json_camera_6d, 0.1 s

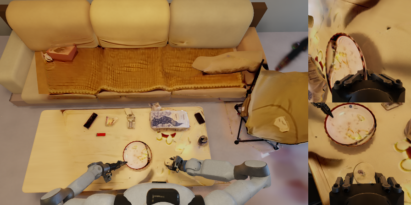R 105 445 1397, -45 16 88, 47 -79 39, 50. L -218 474 1477, 60 5 80, -64 63 44, 9. Camera 1598, 1 -44 -90
{"right": {"position": [0.105, 0.445, 1.397], "rotation": [-0.757, -0.590, -0.280, 0.472, -0.791, 0.389], "gripper": 0.050}, "left": {"position": [-0.218, 0.474, 1.477], "rotation": [0.480, 0.778, -0.405, -0.641, 0.627, 0.444], "gripper": 0.009}}

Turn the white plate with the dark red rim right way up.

{"right": {"position": [0.105, 0.446, 1.397], "rotation": [-0.756, -0.591, -0.281, 0.473, -0.790, 0.389], "gripper": 0.040}, "left": {"position": [-0.216, 0.473, 1.478], "rotation": [0.482, 0.776, -0.407, -0.631, 0.630, 0.453], "gripper": 0.000}}
